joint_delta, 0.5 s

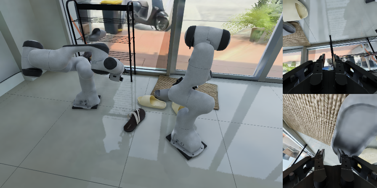R joints -68 10 14 -145 79 130 -43, 420 -192 111, 2 79 -61, -87 -29 -40, 36. L joints 27 -68 -63 -158 -2 109 54, 126 134 317, 76 29 -58, -27 96 12, 24. Camera -754 -495 894, 71 38 -59, 48 -88 0

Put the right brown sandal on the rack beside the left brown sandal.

R500500500500500500500501 L518530383549447522410499
